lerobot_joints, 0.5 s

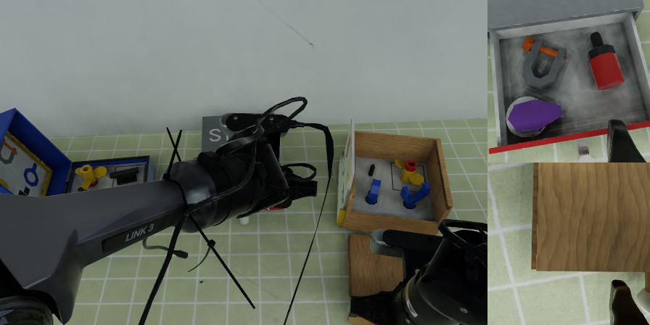R joints 42 94 -41 -13 36 63, 220 -142 34, 16 -3 -99, -20 -98 -1, 29. L joints -43 113 -78 38 34 -63, 407 25 100, 58 -7 -81, -12 -99 0, 30. Camera 24 42 581, 67 2 -74, -1 -100 -4
{"right_j1.pos": 42.4, "right_j2.pos": 94.0, "right_j3.pos": -41.3, "right_j4.pos": -12.6, "right_j5.pos": 35.6, "right_j6.pos": 62.6, "right_grip.pos": 29, "left_j1.pos": -42.6, "left_j2.pos": 112.7, "left_j3.pos": -78.5, "left_j4.pos": 38.0, "left_j5.pos": 34.2, "left_j6.pos": -62.9, "left_grip.pos": 30}

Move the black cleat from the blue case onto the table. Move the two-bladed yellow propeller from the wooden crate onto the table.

{"right_j1.pos": 40.9, "right_j2.pos": 88.7, "right_j3.pos": -44.3, "right_j4.pos": -10.9, "right_j5.pos": 42.9, "right_j6.pos": 58.9, "right_grip.pos": 29, "left_j1.pos": -42.6, "left_j2.pos": 112.7, "left_j3.pos": -78.5, "left_j4.pos": 38.0, "left_j5.pos": 34.2, "left_j6.pos": -62.9, "left_grip.pos": 30}
